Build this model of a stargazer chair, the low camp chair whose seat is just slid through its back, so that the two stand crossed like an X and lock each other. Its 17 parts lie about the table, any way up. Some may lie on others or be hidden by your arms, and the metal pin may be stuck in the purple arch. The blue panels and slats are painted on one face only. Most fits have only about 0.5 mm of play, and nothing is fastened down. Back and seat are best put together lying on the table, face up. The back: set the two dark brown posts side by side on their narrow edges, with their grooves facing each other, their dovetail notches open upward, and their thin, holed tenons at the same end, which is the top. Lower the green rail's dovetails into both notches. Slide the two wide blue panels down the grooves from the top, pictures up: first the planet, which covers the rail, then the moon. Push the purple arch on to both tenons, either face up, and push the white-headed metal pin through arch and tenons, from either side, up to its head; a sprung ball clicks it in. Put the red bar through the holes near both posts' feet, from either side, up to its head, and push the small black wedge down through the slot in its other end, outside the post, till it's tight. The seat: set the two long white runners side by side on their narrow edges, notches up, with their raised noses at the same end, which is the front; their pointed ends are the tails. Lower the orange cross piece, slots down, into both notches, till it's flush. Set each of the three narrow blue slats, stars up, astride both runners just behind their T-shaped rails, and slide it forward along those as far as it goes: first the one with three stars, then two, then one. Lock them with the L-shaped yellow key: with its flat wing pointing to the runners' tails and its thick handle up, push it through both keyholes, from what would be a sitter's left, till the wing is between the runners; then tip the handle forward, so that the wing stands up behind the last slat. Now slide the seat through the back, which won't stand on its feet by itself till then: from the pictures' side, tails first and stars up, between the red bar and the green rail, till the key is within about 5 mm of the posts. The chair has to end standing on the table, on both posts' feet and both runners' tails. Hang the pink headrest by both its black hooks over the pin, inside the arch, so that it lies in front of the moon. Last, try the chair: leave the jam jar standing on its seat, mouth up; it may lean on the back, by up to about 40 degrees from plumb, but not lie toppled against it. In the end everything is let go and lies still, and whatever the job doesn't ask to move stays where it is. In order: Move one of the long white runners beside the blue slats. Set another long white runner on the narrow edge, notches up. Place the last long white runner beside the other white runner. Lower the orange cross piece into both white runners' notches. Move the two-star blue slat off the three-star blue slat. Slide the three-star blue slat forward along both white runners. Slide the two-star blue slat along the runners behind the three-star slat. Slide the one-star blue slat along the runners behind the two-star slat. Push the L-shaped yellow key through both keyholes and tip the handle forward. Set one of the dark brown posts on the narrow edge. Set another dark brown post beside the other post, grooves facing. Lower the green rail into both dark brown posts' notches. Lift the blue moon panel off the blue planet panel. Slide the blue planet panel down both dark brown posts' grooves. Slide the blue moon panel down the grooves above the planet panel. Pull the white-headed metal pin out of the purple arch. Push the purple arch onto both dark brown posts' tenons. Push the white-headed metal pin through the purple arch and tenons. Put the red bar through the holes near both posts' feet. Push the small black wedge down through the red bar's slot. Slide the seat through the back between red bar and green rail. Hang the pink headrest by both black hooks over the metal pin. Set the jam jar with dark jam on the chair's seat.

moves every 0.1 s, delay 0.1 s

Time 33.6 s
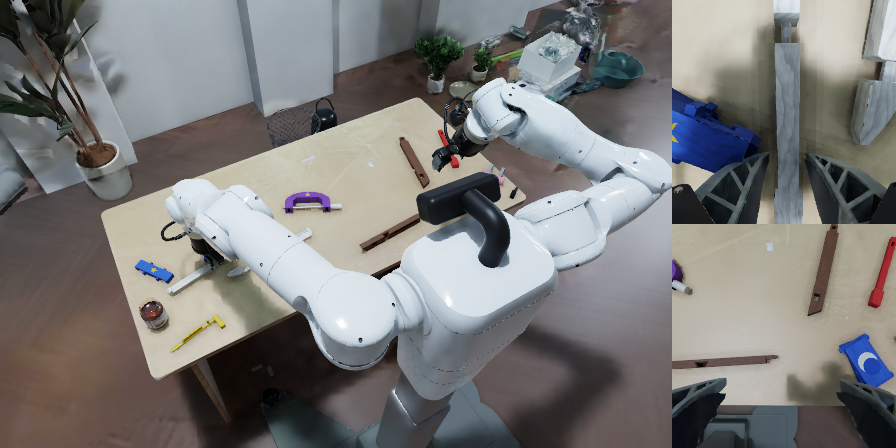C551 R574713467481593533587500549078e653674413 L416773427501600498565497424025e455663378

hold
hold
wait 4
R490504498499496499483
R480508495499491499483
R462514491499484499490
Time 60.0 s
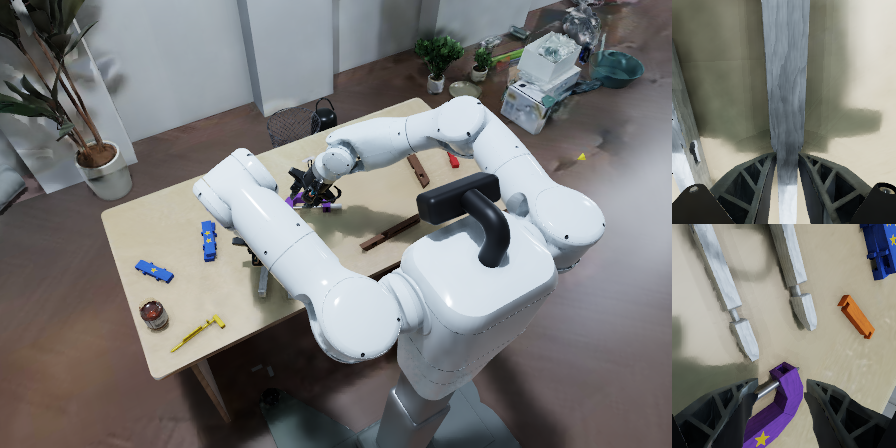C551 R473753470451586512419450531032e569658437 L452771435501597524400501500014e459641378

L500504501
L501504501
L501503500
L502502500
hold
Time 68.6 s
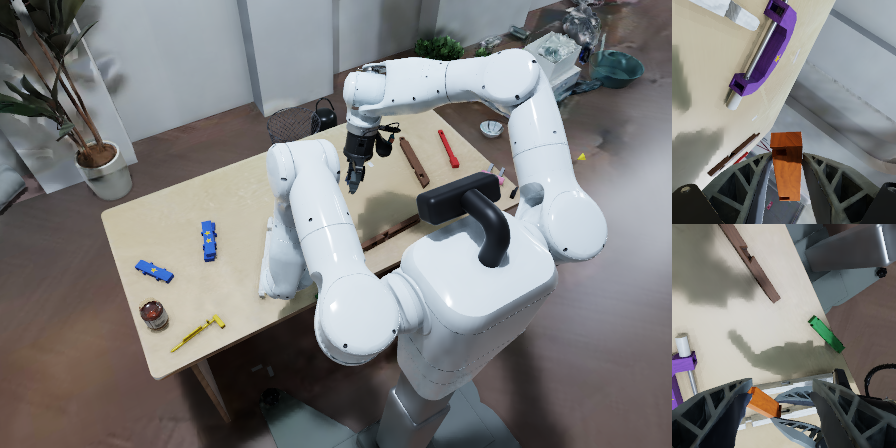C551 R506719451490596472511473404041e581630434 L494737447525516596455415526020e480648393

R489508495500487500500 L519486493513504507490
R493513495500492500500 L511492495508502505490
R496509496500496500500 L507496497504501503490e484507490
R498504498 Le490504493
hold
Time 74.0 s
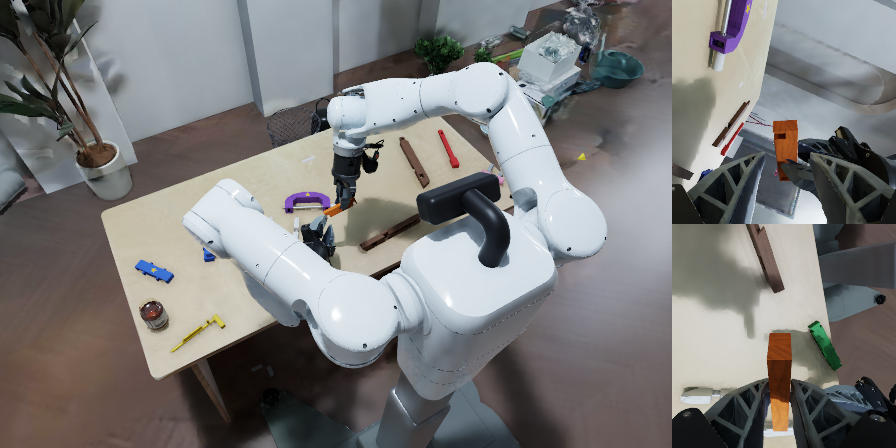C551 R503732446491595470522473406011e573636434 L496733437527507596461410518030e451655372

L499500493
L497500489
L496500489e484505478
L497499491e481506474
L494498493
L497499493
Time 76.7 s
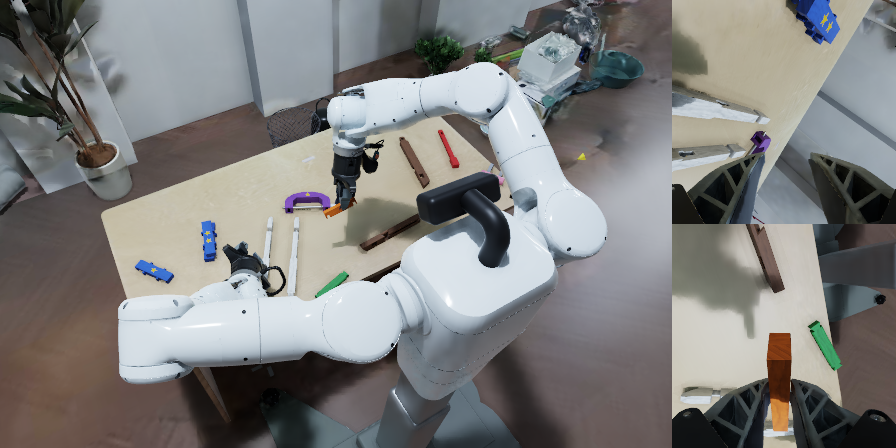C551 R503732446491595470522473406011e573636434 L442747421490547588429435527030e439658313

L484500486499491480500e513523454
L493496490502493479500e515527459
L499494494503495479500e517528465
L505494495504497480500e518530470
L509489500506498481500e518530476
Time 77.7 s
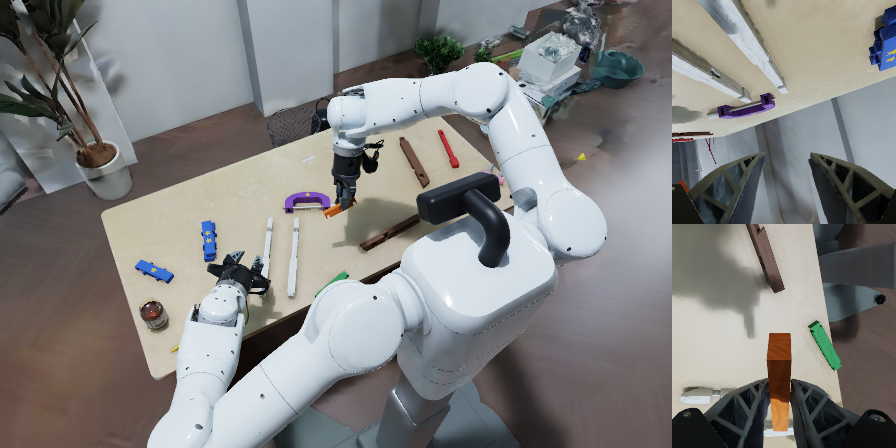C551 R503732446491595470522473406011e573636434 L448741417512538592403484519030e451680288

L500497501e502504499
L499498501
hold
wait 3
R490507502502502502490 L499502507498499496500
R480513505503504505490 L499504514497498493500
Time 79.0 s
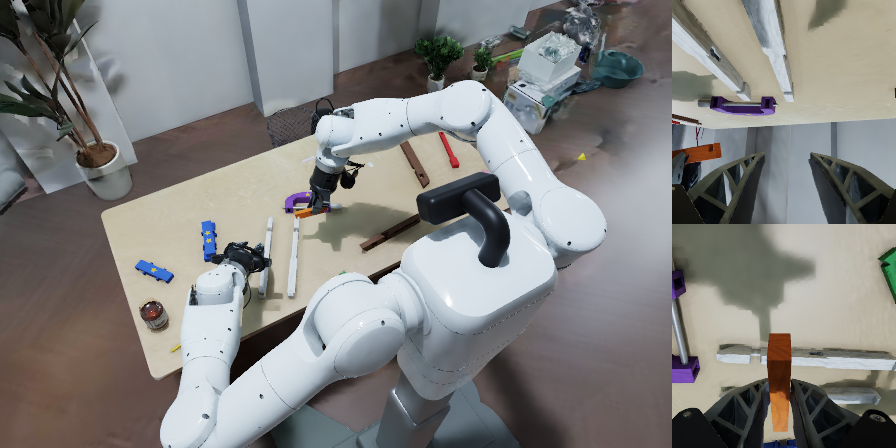C551 R477748454466593489509492401011e566651435 L447748433516547587402515510030e451694302

R451537507506509513490 L495504542494493484500
R464533505505507510490 L495506541493493485500
R476529502503504507490 L495507540493493486500
R489521502501503504490 L495504533494494488500
R497516499 L497503526496495491500
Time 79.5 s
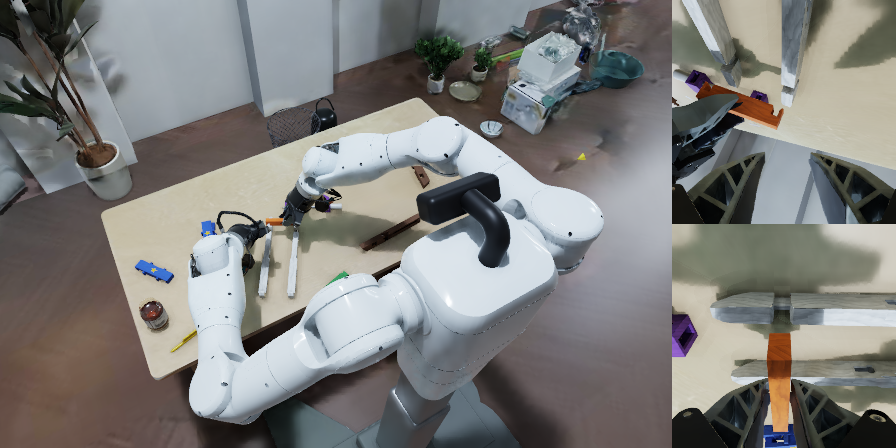C551 R461763457450587501499501400012e558667431 L445752452520554582410542494030e454708321

R500508499 L497501514498497496500
R500504499 L499501505
L498501500
hold
hold
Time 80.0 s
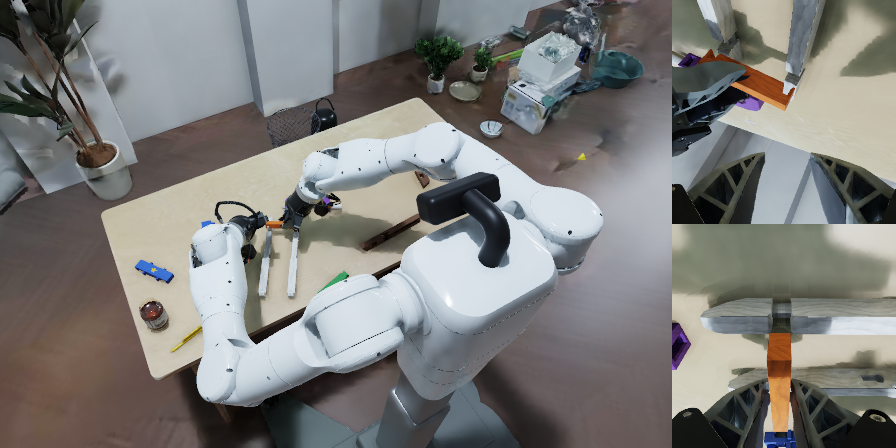C551 R461764457450587501499500400012e558670431 L445752455520555581411544492030e455709326

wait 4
R501501500
R502501501499501500490
R502504501
R502507501
R501506500
R500504499
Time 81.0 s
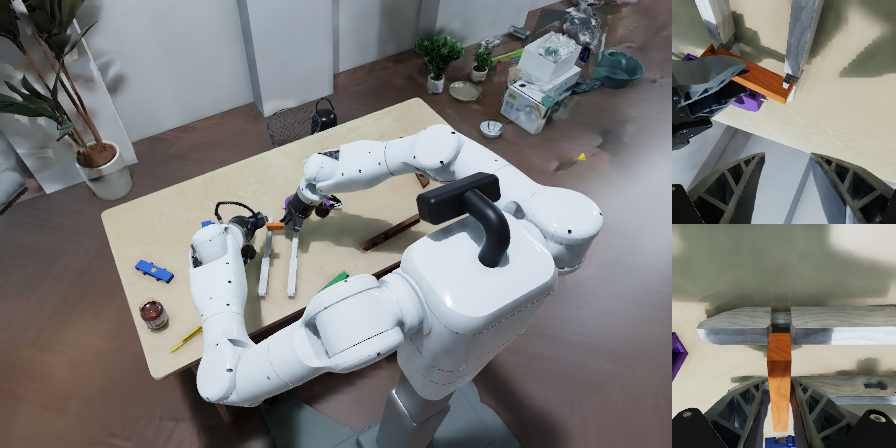C551 R461766457450587500498499400012e558671430 L445752455520555581411544492030e455709326

R500503500
R500503500
R500505500
R500507500
R500506500
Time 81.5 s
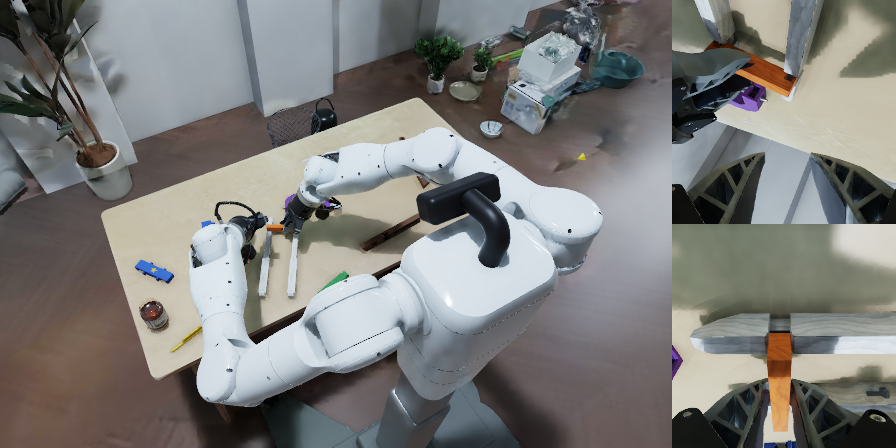C551 R461768457450587501498500400012e557673430 L445752455520555581411544492030e455709326

R500504500
R500503500
R500503500
R500504500
R500505500
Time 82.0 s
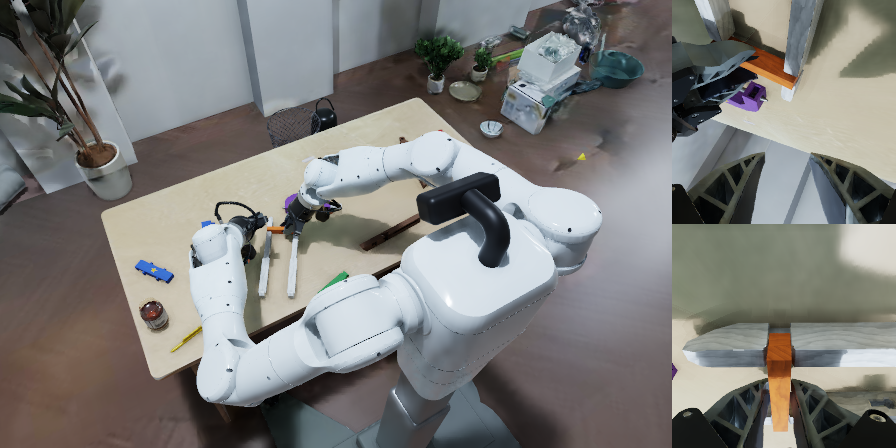C551 R461770457450587501498499400012e556674429 L445752455520555581411544492030e455709326

R500505500
R500504500
R500502500
hold
hold
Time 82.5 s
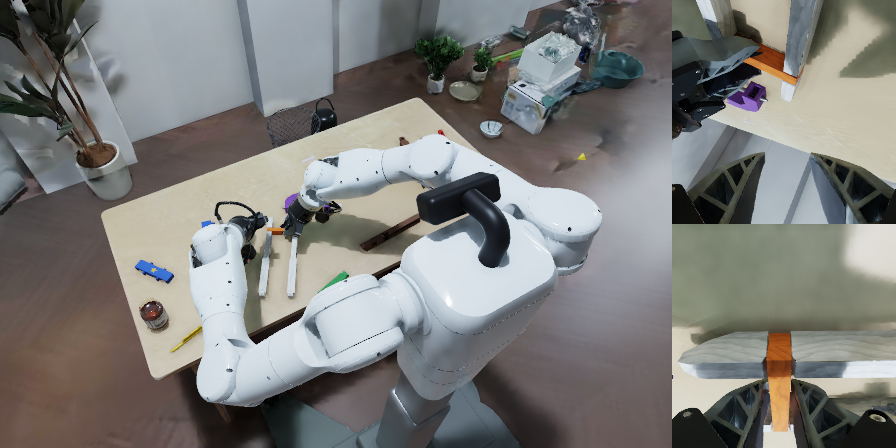C551 R461771457450587500498499400012e556676428 L445752455520555581411544492030e455709326

hold
R501501500500500499514
R501501500500500499509
R500501500500500500506
hold
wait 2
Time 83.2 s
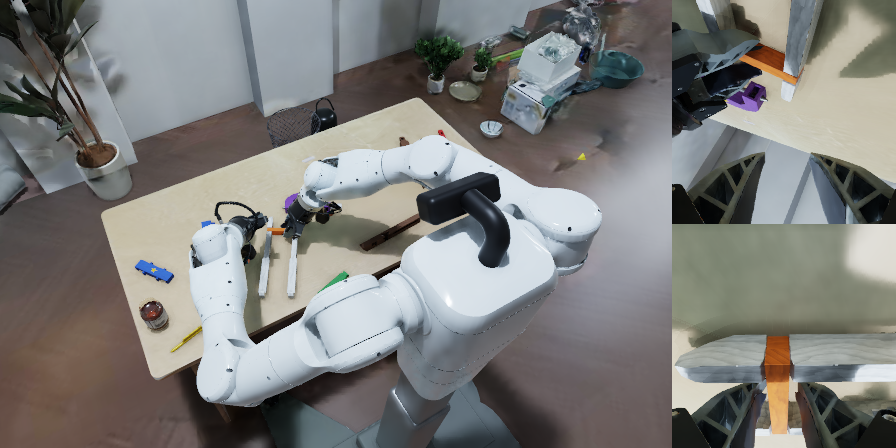C551 R461772457450587501498499400020e556676428 L445752455520555581411544492030e454709327

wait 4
L493500499496499502536
L486501497492499504536
L475498497487499507523
L465499495482499509505
L457495495479499511500e481472531
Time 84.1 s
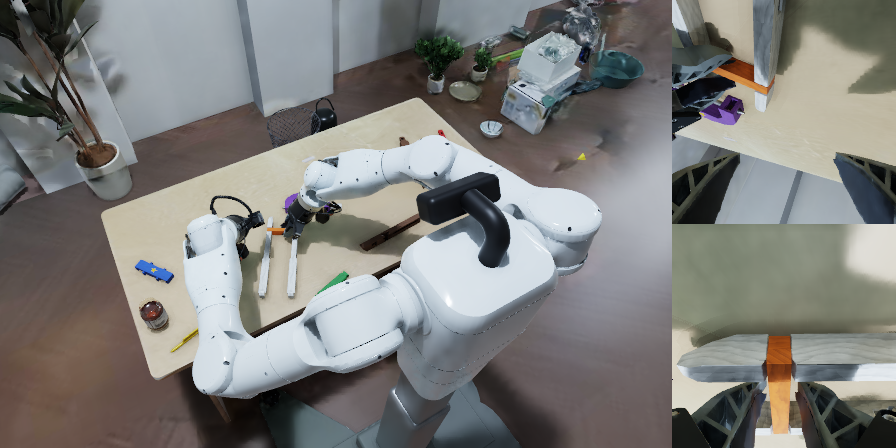C551 R461772457450587500498499400020e556676428 L436755452513572568408534482066e451703333

L453495494477498512500e474453535
L453495495477499512500
L451496493476499513500
L458500495481499511500
L463503497484499510500e504460544
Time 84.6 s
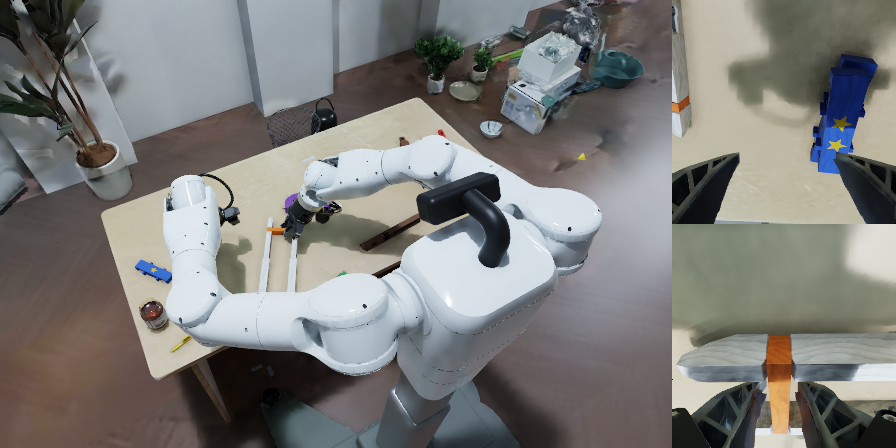C551 R461772457450587500498499400020e556676428 L416758447498594535404509472066e443683349

L477502501490500506500
L488502503495501504500
L495502501498500502500
hold
L502500502
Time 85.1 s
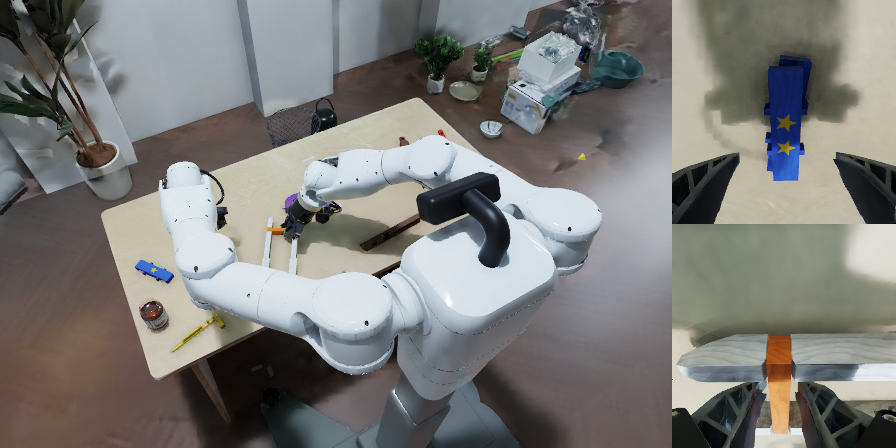C551 R461772457450587500498499400020e556676428 L409759447492596525404499471066e445675361

L502500502
L502500502
hold
hold
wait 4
L500503500500500500482
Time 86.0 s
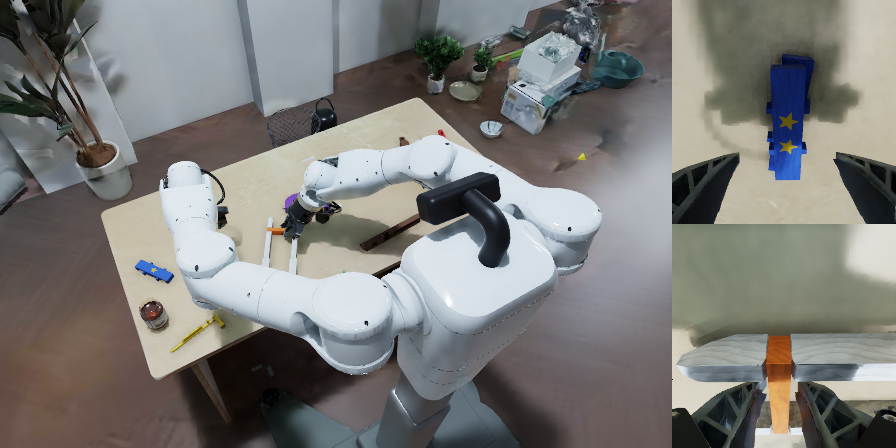C551 R461772457450587500498499400020e556676428 L410759447492596525404500471066e445675361

L500506500499500500482
L500505500499500500490
L500505500
L499507499e501494505
L499506499e501492505
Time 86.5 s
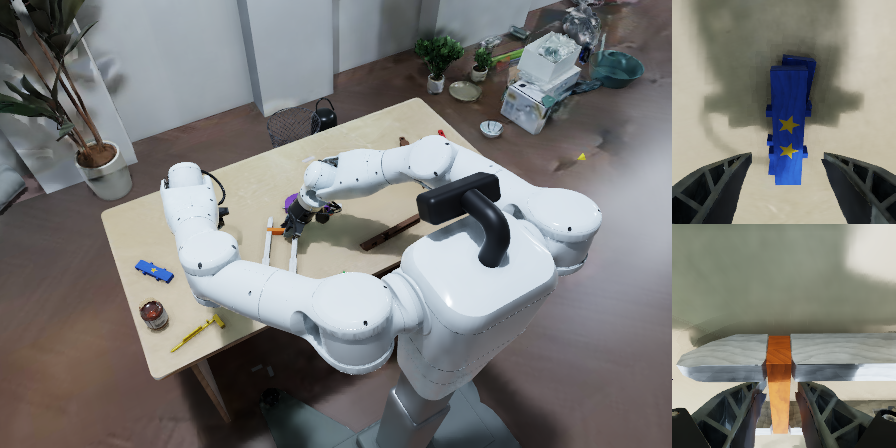C551 R461772457450587500498499400020e556676428 L411762448494597525404501471049e446676363

L496503498
L498504501
L500505501
L500506500500501500500
L499507500
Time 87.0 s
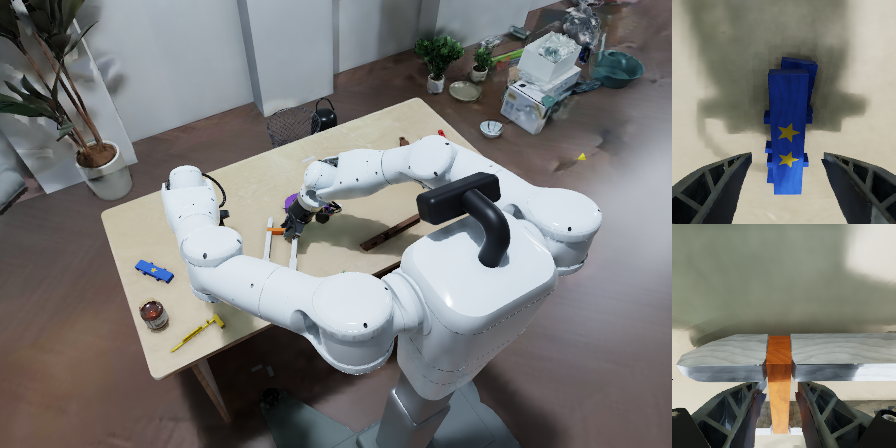C551 R461772457450587500498499400020e556676428 L410764448493597525404500472049e447674365

L499506499e503497507
L499506499e503496507
L497505500
L499503501
L500505501
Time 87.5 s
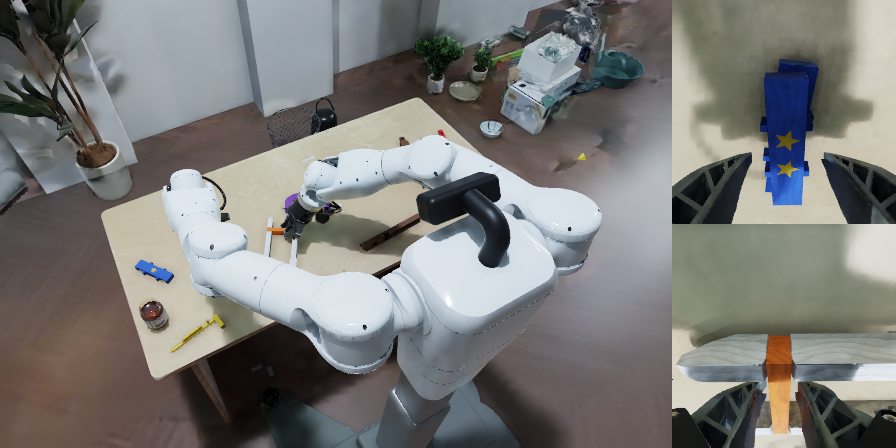C551 R461772457450587500498499400020e556676428 L410766448493597524404500472049e448674366

L499507500
L500506500
L499506500
L499507501
L499506500e505499507
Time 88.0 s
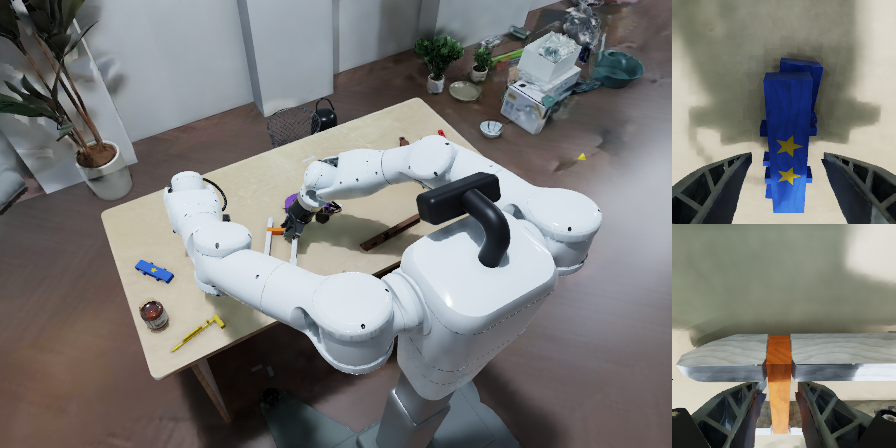C551 R461772457450587500498499400020e556676428 L410770448493597525404501472049e449675368

L500502499e503497505
L497499499
hold
hold
hold
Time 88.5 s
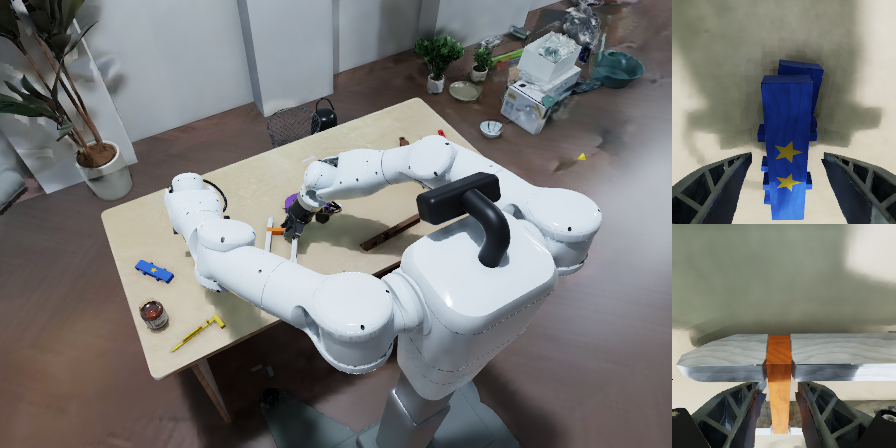C551 R461772457450587500498499400020e556676428 L409770448493597524404500472049e450675369

L500500500499500500460
L500500500499500500460
L500500500500500500466
L500500499500500500474
L499500499500500500474
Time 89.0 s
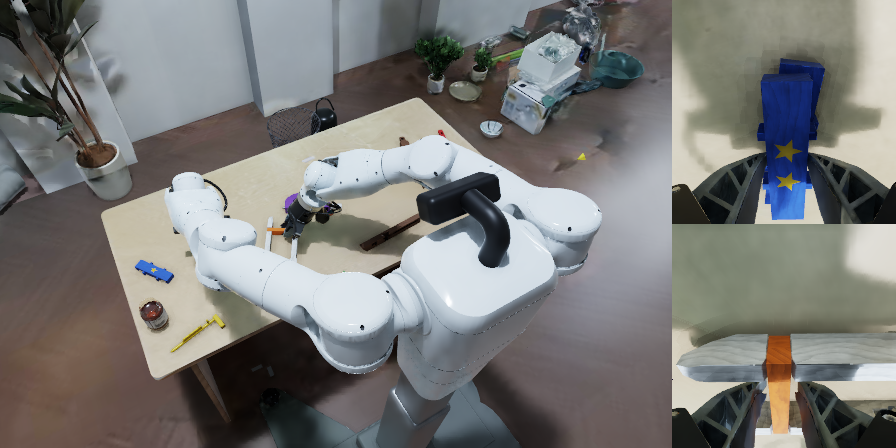C551 R461772457450587500498499400020e556676428 L409770448493597524404500472027e450675370

L500500499500500500474
hold
hold
hold
hold
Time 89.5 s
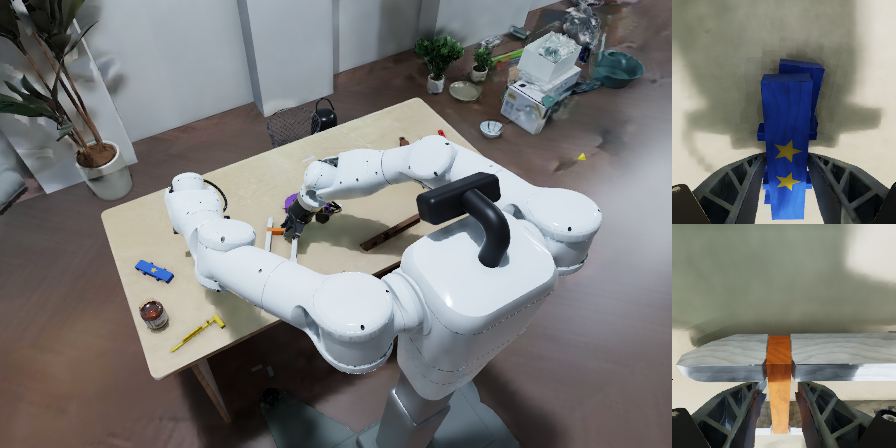C551 R461772457450587500498499400020e556676428 L409770448493597524404500472027e449674368

L501497499
L503494499
L507488497
L510483496
L520485491
L528490486
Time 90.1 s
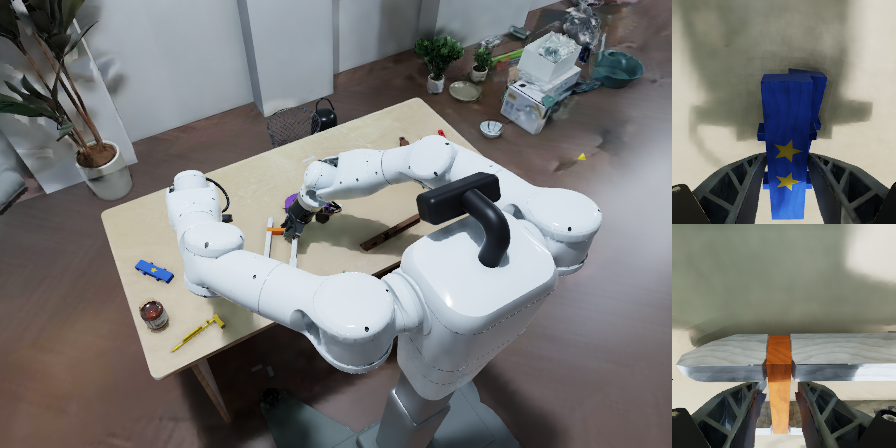C551 R461772457450587500498499400020e556676428 L413765445492597524404499471027e445671362

L534504482e487489475
L535513483501500499490e491494480
L522518487
L510519494
L502512497
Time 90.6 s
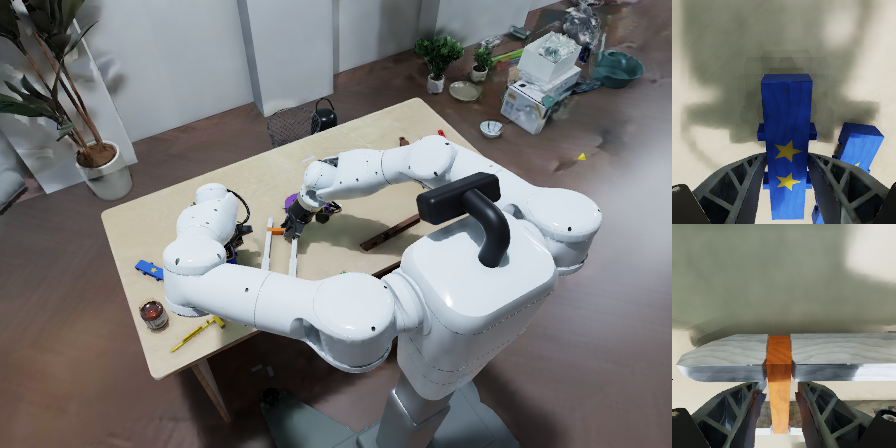C551 R461772457450587500498499400020e556676428 L426770438493597525404500471027e441669354

L502505499
hold
hold
hold
hold
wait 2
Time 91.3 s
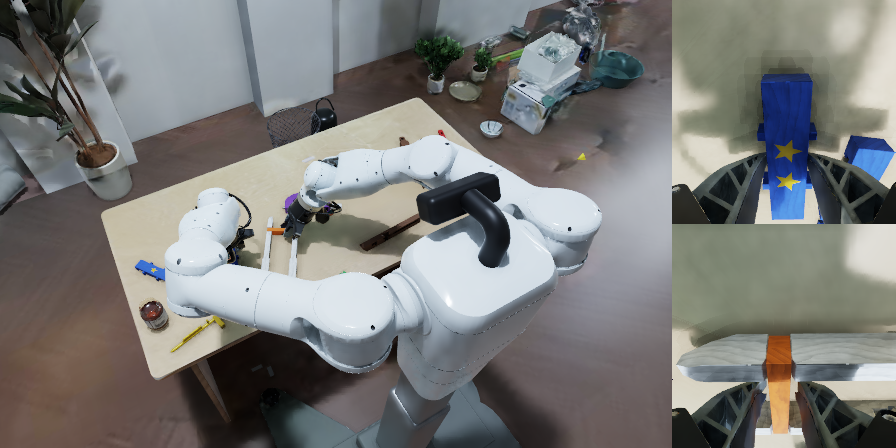C551 R461772457450587500498499400020e556676428 L426772438493597524404500472027e441670354

hold
L499501500
L499502500
L500504500
L500506500
L500506499
L500505499
L500502499
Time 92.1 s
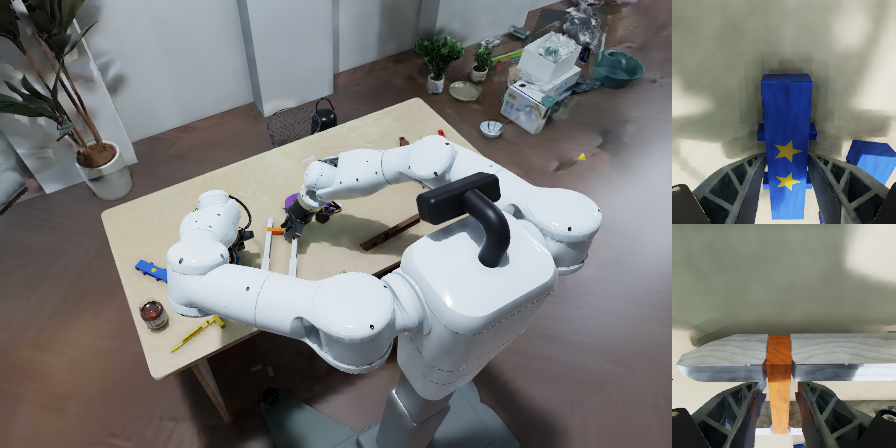C551 R461772457450587500498499400020e556676428 L426774438493597525404500471027e441671355

L500500500
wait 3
L500500500500500500514
L500500500500500500512
L500500500500500500510
hold
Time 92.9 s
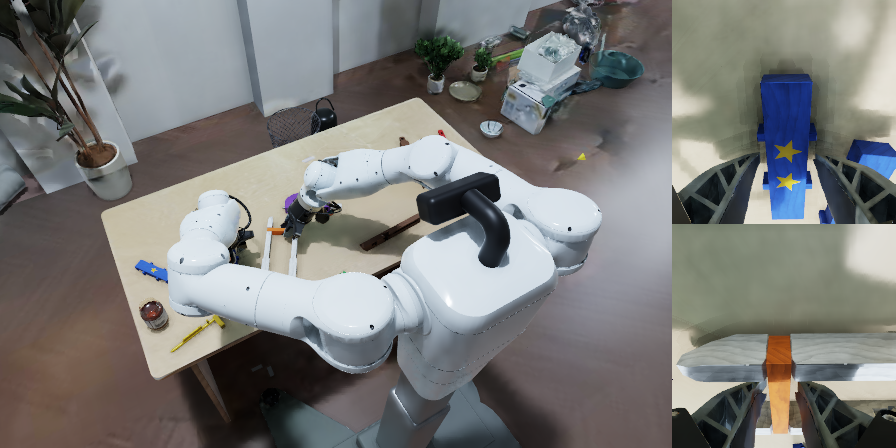C551 R461772457450587500498499400020e556676428 L426774438493597525404500471038e441670354

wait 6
L498491500502501500500
L497483500503502500500
L487473502507504501529
L480468506510506502529
L469478510512506503517
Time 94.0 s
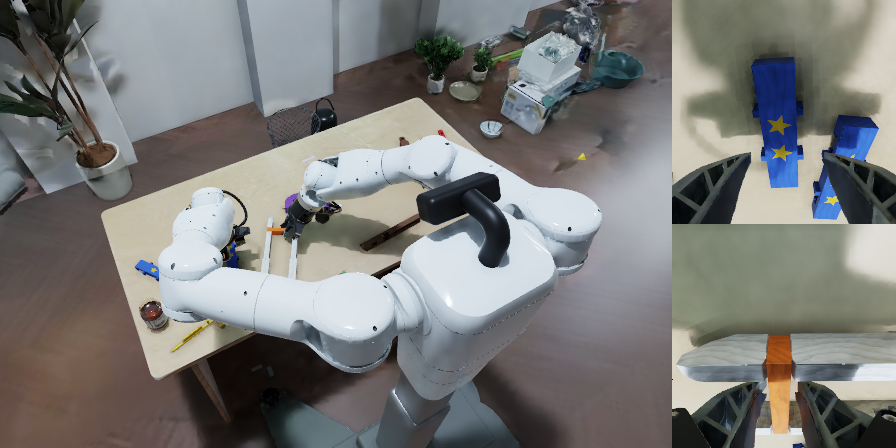C551 R461772457450587500498499400020e556676428 L421764440493594534402501478064e439668350

L466490514513506503500
L470501509510504503500
L478507506507503502500
L490507502503502501500
L496504499
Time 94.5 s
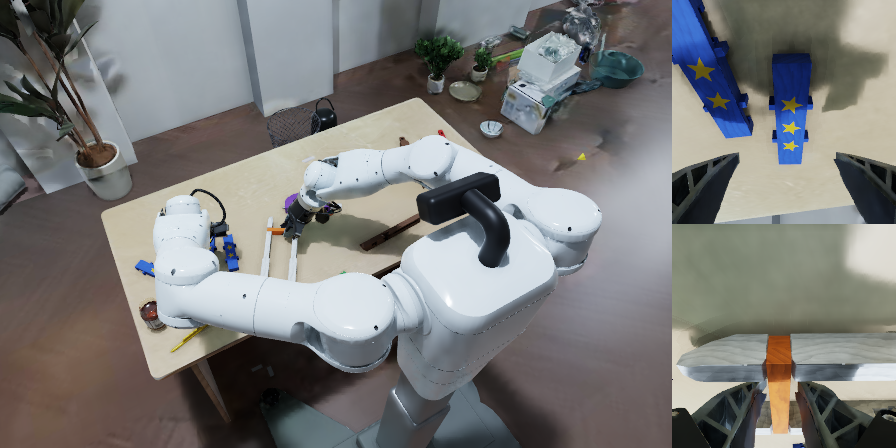C551 R461772457450587500498499400020e556676428 L410763446493587550401500486067e439668348

hold
hold
L500509501499500500482
L500517502499500500482
L500518502499500499490
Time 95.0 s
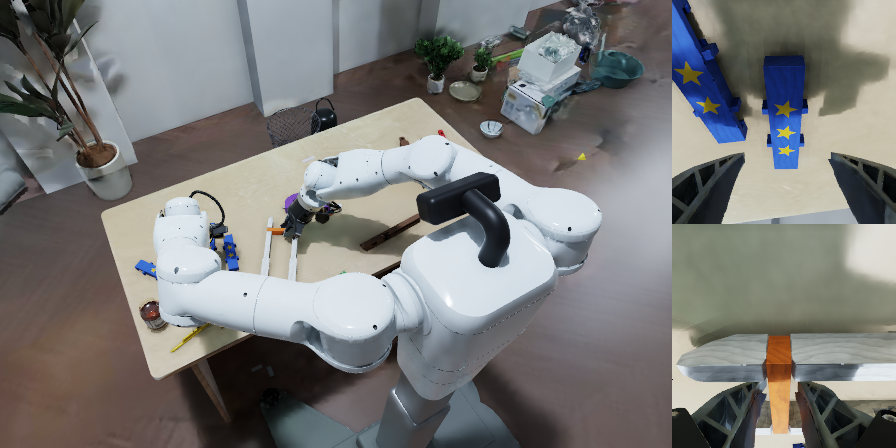C551 R461772457450587500498499400020e556676428 L409765446493587549401500486050e440669350

L500513500
L499510501
L500509502
L500509502
L500508501
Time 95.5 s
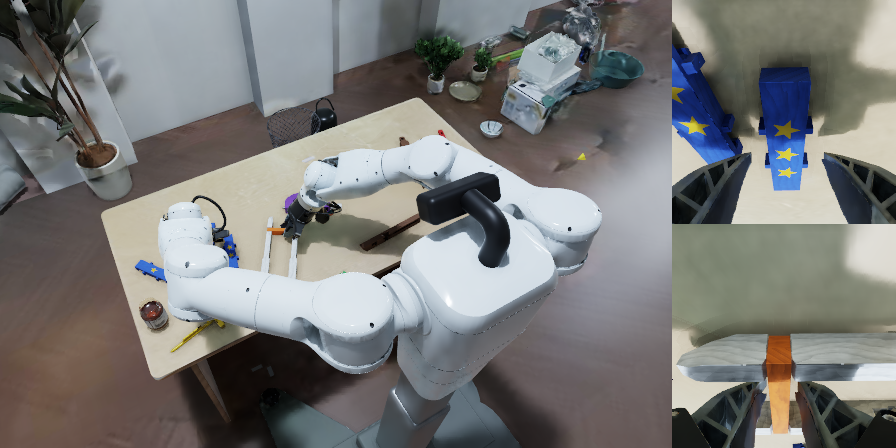C551 R461772457450587500498499400020e556676428 L409771447494587549401500486049e441673354

L500508501
L500508501
L501507501
L500504500500500500460
L500501500500500500460
